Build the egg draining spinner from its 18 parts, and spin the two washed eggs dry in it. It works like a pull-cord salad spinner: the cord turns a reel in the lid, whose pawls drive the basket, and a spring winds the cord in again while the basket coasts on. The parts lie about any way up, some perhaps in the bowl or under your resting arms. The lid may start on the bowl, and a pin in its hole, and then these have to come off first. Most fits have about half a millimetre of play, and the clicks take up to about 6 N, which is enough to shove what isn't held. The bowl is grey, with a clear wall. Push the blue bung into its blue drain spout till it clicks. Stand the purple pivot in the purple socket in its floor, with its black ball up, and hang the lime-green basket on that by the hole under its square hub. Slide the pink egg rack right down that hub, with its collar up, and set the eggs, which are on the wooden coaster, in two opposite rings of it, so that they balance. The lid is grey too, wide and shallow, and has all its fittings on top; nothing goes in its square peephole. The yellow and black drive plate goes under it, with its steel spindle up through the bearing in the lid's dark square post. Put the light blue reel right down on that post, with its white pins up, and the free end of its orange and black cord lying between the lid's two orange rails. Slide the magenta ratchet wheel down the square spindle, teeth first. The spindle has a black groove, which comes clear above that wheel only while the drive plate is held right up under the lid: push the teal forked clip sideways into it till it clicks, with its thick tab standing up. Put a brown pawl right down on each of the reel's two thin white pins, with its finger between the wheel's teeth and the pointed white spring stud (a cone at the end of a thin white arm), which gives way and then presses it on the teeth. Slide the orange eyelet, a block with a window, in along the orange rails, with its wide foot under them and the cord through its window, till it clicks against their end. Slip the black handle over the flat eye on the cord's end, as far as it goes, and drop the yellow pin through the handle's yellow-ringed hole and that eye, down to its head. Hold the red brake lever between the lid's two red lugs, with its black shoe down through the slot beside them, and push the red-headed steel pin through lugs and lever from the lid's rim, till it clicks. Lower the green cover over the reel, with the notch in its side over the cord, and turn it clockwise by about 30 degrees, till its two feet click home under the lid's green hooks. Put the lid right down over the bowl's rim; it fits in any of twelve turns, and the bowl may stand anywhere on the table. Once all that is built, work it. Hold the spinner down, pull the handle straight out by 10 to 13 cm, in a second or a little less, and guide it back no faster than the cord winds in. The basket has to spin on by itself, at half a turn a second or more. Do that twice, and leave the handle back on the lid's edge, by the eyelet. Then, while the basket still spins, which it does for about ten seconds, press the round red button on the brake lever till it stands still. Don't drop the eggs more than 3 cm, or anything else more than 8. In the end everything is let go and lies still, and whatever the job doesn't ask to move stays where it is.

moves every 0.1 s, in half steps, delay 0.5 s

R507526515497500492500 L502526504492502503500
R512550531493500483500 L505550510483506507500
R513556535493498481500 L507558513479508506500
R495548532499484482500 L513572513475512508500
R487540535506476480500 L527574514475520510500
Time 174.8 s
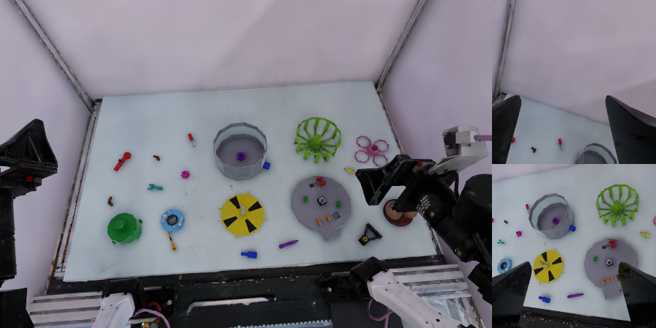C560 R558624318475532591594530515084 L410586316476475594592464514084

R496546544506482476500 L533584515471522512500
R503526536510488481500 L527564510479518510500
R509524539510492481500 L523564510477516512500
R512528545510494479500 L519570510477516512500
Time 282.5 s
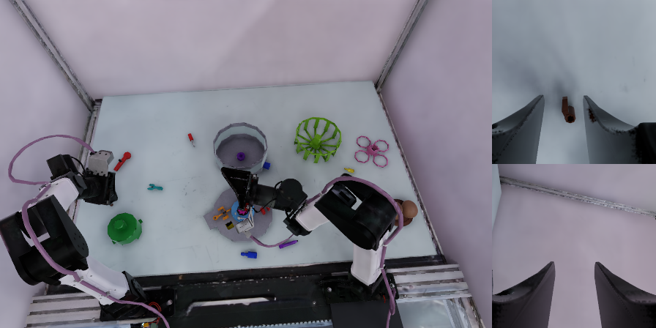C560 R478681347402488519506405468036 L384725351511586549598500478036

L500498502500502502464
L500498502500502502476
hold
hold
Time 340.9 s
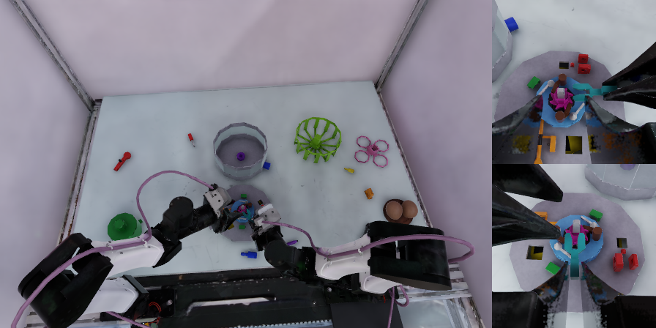C560 R498710324449526582585501552007 L489705333582526551552500415039

R503500484 L507518515500500500484
R503502488 L511514515
R503502488 L509502513
R501502488 L507498513506500496500
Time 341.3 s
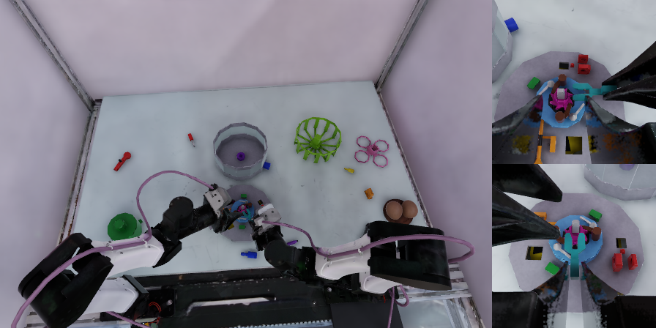C560 R498710324450526582585501552007 L489705333582526550552500415037

R501502488 L507500511506500496500
R501502486 L507504511
R503502488 L509506509
R505504492 L509502509
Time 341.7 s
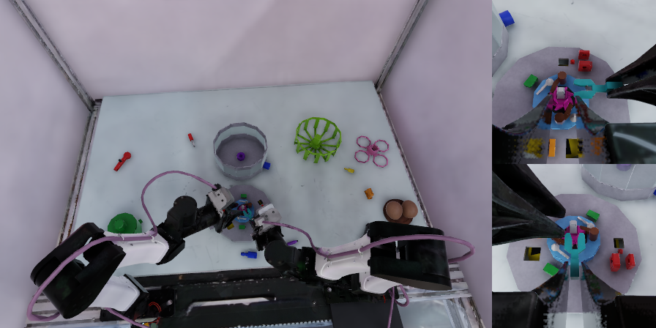C560 R499710324451525583586501551007 L491709334582528549552500414020

R508506497 L511502509
R508510499 L507500507
R508510499 L504498504
R504508498 L502496502
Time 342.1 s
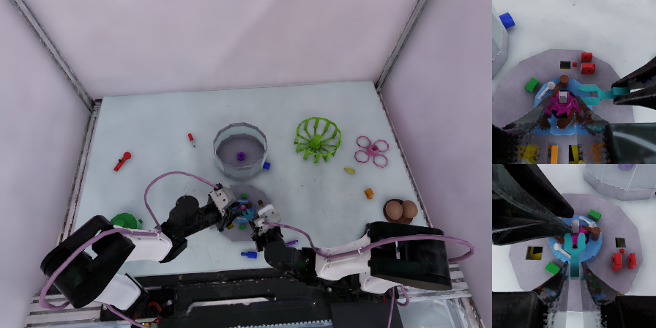C560 R498710323450525583586501552007 L492710335582527550552500414020

R502504498 L500496502
hold
hold
L498498500500498500481
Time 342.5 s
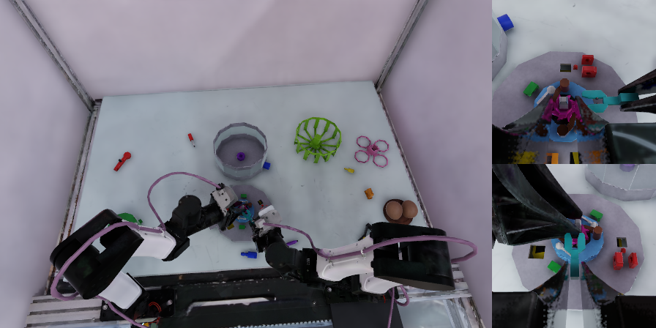C560 R498709323449525582585501552007 L493711336583526549551501414020

L498498500498496500481
L498498500498496500488
L498500502498496500493
L498500500498498500493
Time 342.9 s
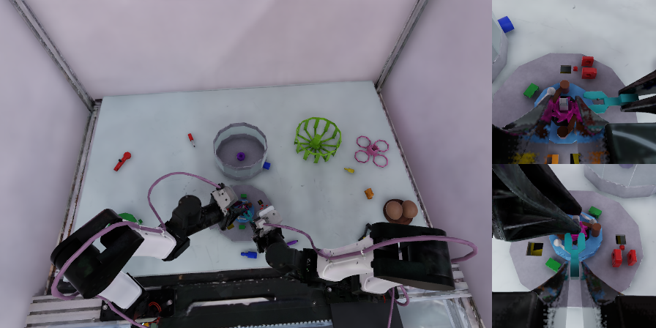C560 R499710323450526582585501552007 L493711336583525550551501414020

L498500500498498500493
L498494500
L498490500
L498486500
